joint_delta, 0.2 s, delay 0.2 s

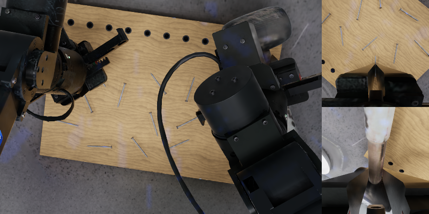R joints 30 115 66 -19 24 2, 394 -106 79, 45 -18 -87, -31 88 -35, 20. L joints -12 132 90 -52 15 -40, 380 127 48, -14 -24 -96, -50 86 -14, 1. Camera 428 4 708, -14 5 -99, -2 -100 -5

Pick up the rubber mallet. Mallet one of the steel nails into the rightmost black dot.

R350495635240213390480 L416386281887564702499
